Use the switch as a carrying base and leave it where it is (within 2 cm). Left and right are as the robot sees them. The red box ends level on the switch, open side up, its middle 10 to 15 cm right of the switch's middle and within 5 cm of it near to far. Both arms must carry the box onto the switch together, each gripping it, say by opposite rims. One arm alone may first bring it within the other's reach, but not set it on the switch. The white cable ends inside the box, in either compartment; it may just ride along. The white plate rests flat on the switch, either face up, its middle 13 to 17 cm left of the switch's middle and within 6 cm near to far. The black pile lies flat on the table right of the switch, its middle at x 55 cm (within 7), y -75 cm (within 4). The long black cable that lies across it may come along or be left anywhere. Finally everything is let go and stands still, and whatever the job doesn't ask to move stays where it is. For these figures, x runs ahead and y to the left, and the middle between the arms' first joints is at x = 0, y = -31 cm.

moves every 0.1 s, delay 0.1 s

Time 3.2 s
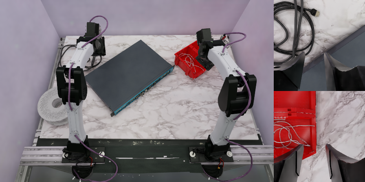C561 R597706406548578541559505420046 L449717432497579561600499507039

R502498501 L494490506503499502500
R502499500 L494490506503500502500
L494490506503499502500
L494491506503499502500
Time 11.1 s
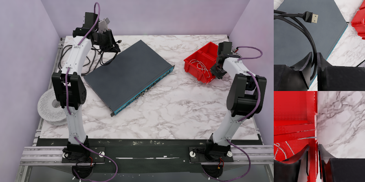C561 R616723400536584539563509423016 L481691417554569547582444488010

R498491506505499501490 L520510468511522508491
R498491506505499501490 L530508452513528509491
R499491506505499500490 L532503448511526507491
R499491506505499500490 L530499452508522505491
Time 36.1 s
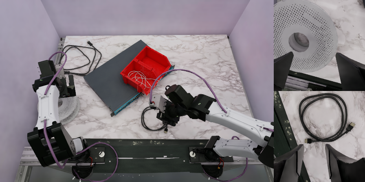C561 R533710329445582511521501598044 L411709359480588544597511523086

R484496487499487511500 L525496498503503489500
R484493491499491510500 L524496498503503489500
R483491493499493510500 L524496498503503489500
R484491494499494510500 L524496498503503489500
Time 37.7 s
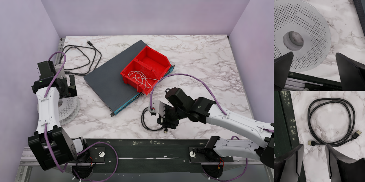C561 R531711326441580505510501599044 L414707359485587547597505522086

R493496497499497504500 L510502499500501495500
R496498498499499502500 L509502499500501495500
R497499498 L508502499499500496500
R497499498 L506501499499500497500
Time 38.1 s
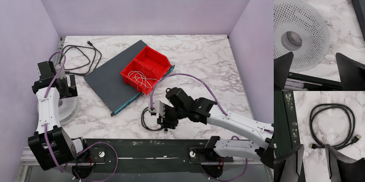C561 R529710325437578504508501600044 L415708359487587547598503521086

R497499498 L505501499
R497499498 L505501499
R497499498 L504501500
R497499498 L504500500
R498499498 L504501500
R498499498 L504500500
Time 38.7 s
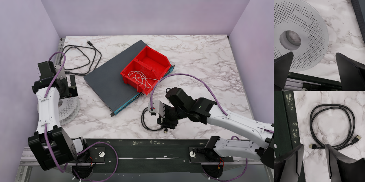C561 R529710325437577504507501600044 L416708358487587547597502522086

L504500500
L504500500
L504500500
L504500500
L504500500
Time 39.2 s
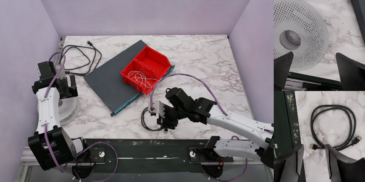C561 R529709325436577503507502600044 L416708358488588547598502522086

L503500501
L502500501
hold
hold
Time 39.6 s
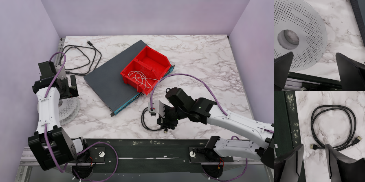C561 R529709325436577503507502600044 L417708358488588546598501522086

R500497508499510500500 L510495509503503499500
R501493516498520500500 L520491516505506499500
R501486527499533501500 L539482530509512498500
R502479538500543501500 L551474542513516498500
R501472546502549502500 L561465554517520498500
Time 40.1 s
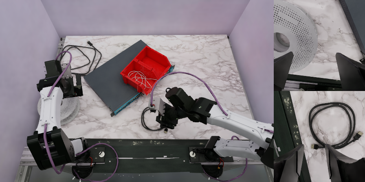C561 R529708327438578510522506597044 L425707361494587548599499513086

R501469549503552503500 L565460563520522498500
R503473550502553502500 L568463566521523497500
R505476549502553502500 L571466566521524497500
R507480548502553501500 L573471566521525496485
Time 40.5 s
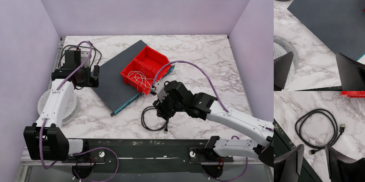C561 R528701337444576533557507582044 L444700373508581558599497490086

R510483546501554500500 L576474566522526496485
R513486543501554499500 L575480564522526496476
R515489541501554499500 L575484561521526497486
R518492537502554498500 L566487554519523497482
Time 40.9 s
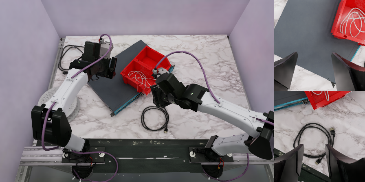C561 R526695351465575556590510543044 L470698390530572563592495461064

R520494535502553497500 L558488548516520498490
R521495533502553496500 L542489538514515498490
R522496532502553495500 L531488531511511498495
R522496532502551494500 L518488522509507499500
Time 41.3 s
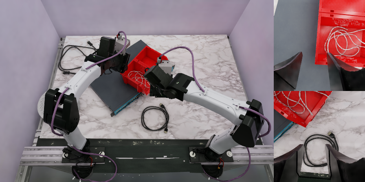C561 R525694361492577564599512498044 L486700400543567561583497445048

R524497532502550493500 L510487517508504499500
R523497531503543493500 L506487514507503499500
R523497529503538493500 L505487513507502499500
R519496525504527494500 L505487513507502499500
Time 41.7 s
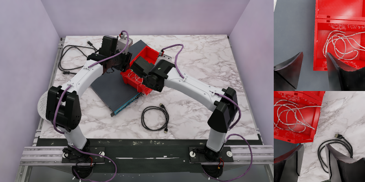C561 R523694371517578560590513458044 L489700402545566560582497443047

R513494523505519495500 L505487513507502500500
R516495516504511493500 L505487513507502500500
R519495511504507492500 L505487513507502500500
R521496506503505491500 L504488513507502500500
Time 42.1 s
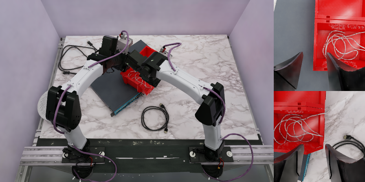C561 R521693377524578558581517444044 L489700402545566560582497443047

R521496505503504491500 L504488513507502499500
R521496505503504490500 L504489512506502499500
R521496506503503490500 L503492510505501500500
R521496506503503490500 L503492509505501500500
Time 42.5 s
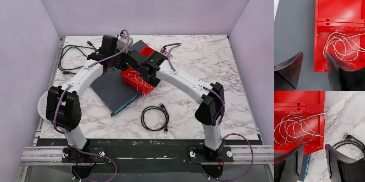C561 R521693377524578557580517443044 L489699403545565561581498442047

R520496506503503491500 L503493509504501500500
R520496506503503491500 L503493509504501500500
R520496506503503491500 L503493509504501500500
R520496506503503491500 L502494508504501500500
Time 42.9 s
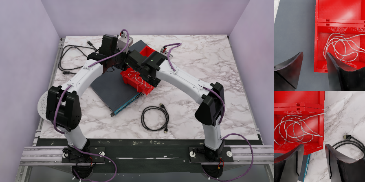C561 R521693377525578557580517442044 L489698403546564562581498442047

R520496506503503491500 L502495508504501500500
R517496505503502491500 L502495507504501500500
R513497504502502493500 L502495506503501500500
R508498504502501495500 L502496506503501500500
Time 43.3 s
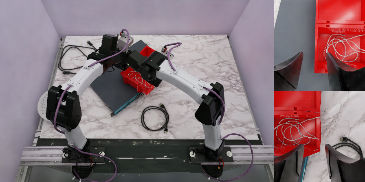C561 R524693377528577558580514442044 L489698403546564562581499441047

R505499503501501497500 L502496506503501499500
R504500503 L502496506
R503500502 L502496506
R503500503 L502497505
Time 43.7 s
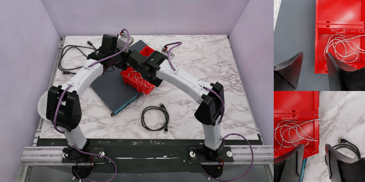C561 R525693377531576558580512441044 L490698404546563562581499441047

R502499502 L501497505
R502499503 L501497505
R502499502 L501497505
R502500502 L501497505
R502500502 L501497505
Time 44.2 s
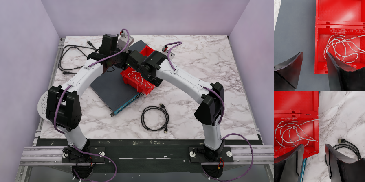C561 R525692377531576558580512441044 L490697404546563562581499441047

R502500502 L501497505
R502500503 L501497505
R502500503 L501497504
R502500503 L500498504
R502500502 L500498503
R502500502 L500498502
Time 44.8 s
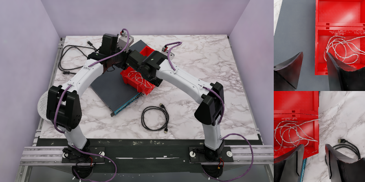C561 R525693377531576558580512441044 L490697404547562563580499441047

R502500502 L499499502
R502500502 L499498502
R502500502 L499498501
R502500501 L499498501
L499498501
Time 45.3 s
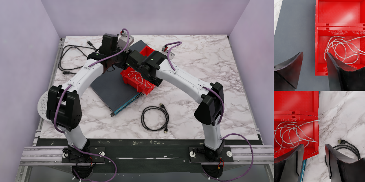C561 R526693378532575558580512441044 L490697405547562563580499440047

L499498502
L499499501
L499499501
hold
R492510507500498505500 L501509503499499502500
R484519514501497510500 L503518506498500503500
R485537517498496512500 L506528509498500503500
R488550517495495513500 L508534511498500503500
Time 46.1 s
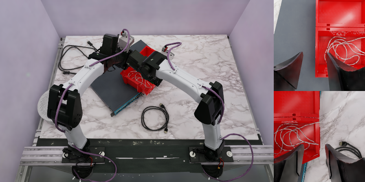C561 R526696380531575558580513441044 L491700406547563562580499440047

R493548514494495512500 L510534511
R494541511495496511500 L509534511
R492532509497496509500 L506533507
R492530508499496507500 L503535503498498503500
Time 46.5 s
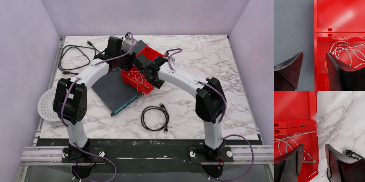C561 R529712384529579553578512439044 L494708410547564561579499439047

R493529503498496505500 L499529497497498504500
R495530500497497503500 L498522495496498504500
R496523498496497502500 L496516494497498503460
R496518496496497502500 L495514494498498503460
